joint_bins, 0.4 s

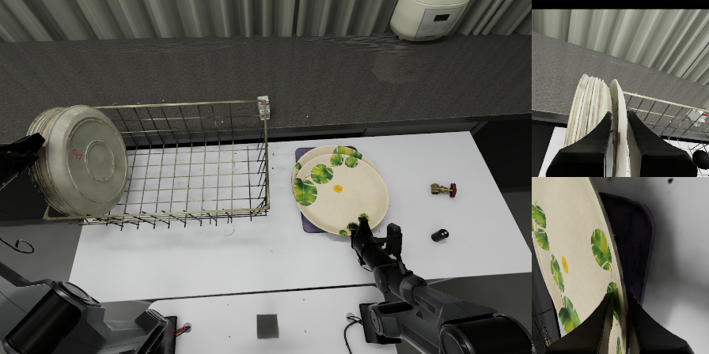R joints 6 73 -3 -1 -22 92, 243 -273 44, 73 5 -68, -68 -7 -73, 10. L joints 52 92 -91 -67 69 56, 381 485 378, 93 -19 -32, -8 -94 32, 14. Camera 4 5 865, 47 -3 -88, -6 -100 0

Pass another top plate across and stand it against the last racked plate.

126 116 125 122 143 132 1 118 117 111 145 125 113 42
